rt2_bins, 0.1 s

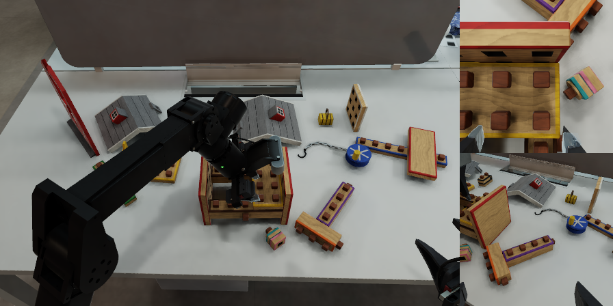R 239 -301 214, 84 44 -31, 46 -89 -1, 74. L 399 -23 113, 1 -50 -86, -100 -1 0, 56. Camera -1 -1 701, 64 4 -77, 2 -100 -3

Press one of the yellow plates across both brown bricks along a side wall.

0 128 128 128 128 128 128 37 132 127 134 131 129 142 215
